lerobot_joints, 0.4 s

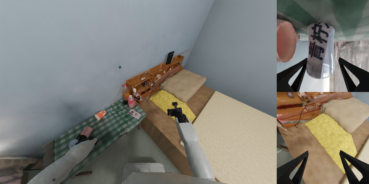R joints 6 -10 0 98 1 -40 1, 596 -299 185, 78 -8 -62, 2 -99 16, 89. L joints -12 53 -29 -84 -99 43 88, 291 635 88, -6 90 -44, -100 -7 -1, 89. Torso joints -205. Base. Camera 158 60 915, 69 1 -72, 1 -100 0
{"right_j1.pos": 5.8, "right_j2.pos": -9.6, "right_j3.pos": -0.4, "right_j4.pos": 97.6, "right_j5.pos": 0.6, "right_j6.pos": -40.4, "right_j7.pos": 1.0, "right_grip.pos": 99, "left_j1.pos": -12.2, "left_j2.pos": 53.2, "left_j3.pos": -29.3, "left_j4.pos": -84.4, "left_j5.pos": -98.8, "left_j6.pos": 43.2, "left_j7.pos": 87.6, "left_grip.pos": 99, "t1.pos": -205.0, "forward.pos": 0.0, "left.pos": 0.0, "turn_left.pos": 0.0}

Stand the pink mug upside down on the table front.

{"right_j1.pos": 5.8, "right_j2.pos": -9.6, "right_j3.pos": -0.4, "right_j4.pos": 97.6, "right_j5.pos": 0.6, "right_j6.pos": -40.4, "right_j7.pos": 1.0, "right_grip.pos": 99, "left_j1.pos": -14.0, "left_j2.pos": 51.6, "left_j3.pos": -22.6, "left_j4.pos": -91.4, "left_j5.pos": -105.5, "left_j6.pos": 40.5, "left_j7.pos": 96.0, "left_grip.pos": 100, "t1.pos": -205.0, "forward.pos": 0.0, "left.pos": 0.0, "turn_left.pos": 0.0}
